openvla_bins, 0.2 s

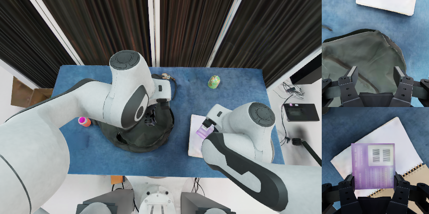R 221 117 743, -10 30 95, 64 -71 30, 54. L -31 27 681, 15 41 90, 4 91 -42, 58. Camera 848, 1 -37 -93

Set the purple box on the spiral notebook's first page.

130 130 133 128 128 128 41 128 129 128 131 119 126 174
